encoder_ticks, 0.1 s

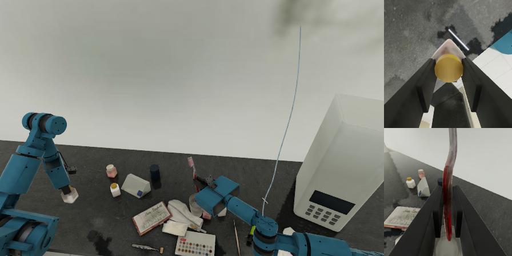R joints 130 -74 10 94 -27 -39 -106, 542 -48 218, 77 59 -26, 61 -79 1, 10. L joints -131 -84 104 -87 -16 129 37, 535 467 208, -4 2 -100, -79 -61 2, 27. Torso joints 287. Base. Camera 51 1 802, 83 -4 -55, -4 -100 1
3524,1207,2161,3119,1739,1607,848,10,552,1092,3227,1055,1868,3513,2466,27,287,0,0,2048

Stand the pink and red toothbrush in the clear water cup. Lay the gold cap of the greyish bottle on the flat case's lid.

3524,1206,2162,3119,1739,1608,846,4,554,1095,3224,1056,1868,3512,2466,21,287,0,0,2048
